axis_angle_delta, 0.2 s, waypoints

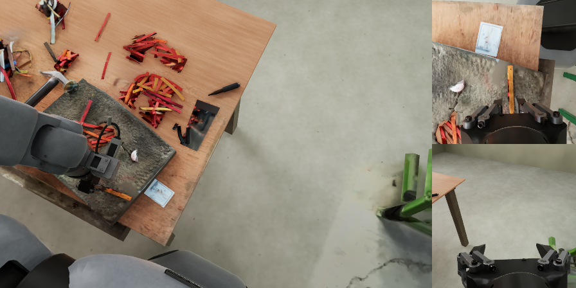R 304 -446 245, 75 30 -58, 39 -92 3, 90. L 210 307 77, 0 0 -100, -99 -12 0, 22. Camera 129 -37 962, 31 16 -94, 44 -90 0

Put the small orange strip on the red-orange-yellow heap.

left position: -0.8 0.1 0.0; rotation: 0.42 0.90 -0.09 0.4; gripper: 2.3
